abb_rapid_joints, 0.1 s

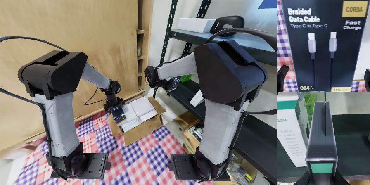R joints 24 116 76 -32 70 73, 433 -227 519, 48 -81 -33, -86 -50 -3, 16. L joints -11 121 63 -32 0 -41, 325 185 329, -2 0 -100, 49 -87 -1, 98. Camera -6 0 863, 69 1 -72, 1 -100 0
T_ROB_R: MoveAbsJ [24.3,116.3,76.1,-31.9,69.7,73.0], vmax, fine, tool0;
T_ROB_R: g_MoveTo 15.9;
T_ROB_L: MoveAbsJ [-11.1,121.1,62.6,-32.5,0.2,-40.6], vmax, fine, tool0;
T_ROB_L: g_MoveTo 97.8;

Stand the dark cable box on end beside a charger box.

T_ROB_R: MoveAbsJ [19.5,115.1,73.8,-20.6,70.8,59.2], vmax, fine, tool0;
T_ROB_R: g_MoveTo 0.0;
T_ROB_L: MoveAbsJ [-11.6,123.2,61.6,-29.4,0.2,-39.6], vmax, fine, tool0;
T_ROB_L: g_MoveTo 98.2;
